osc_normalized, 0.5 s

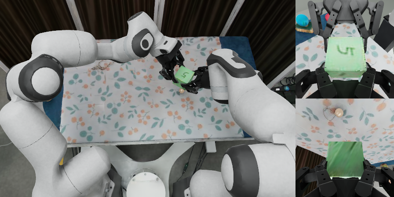R 465 -127 189, 33 63 -70, -88 47 0, 59. L 484 -91 188, -33 -63 -71, -89 47 0, 59. Camera -30 22 1121, 38 2 -92, 9 -100 2

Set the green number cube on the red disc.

[-0.003, -0.013, 0.002, -0.001, 0.004, -0.008, 0.55, -0.002, 0.000, -0.003, 0.006, -0.004, 0.000, -1.00]
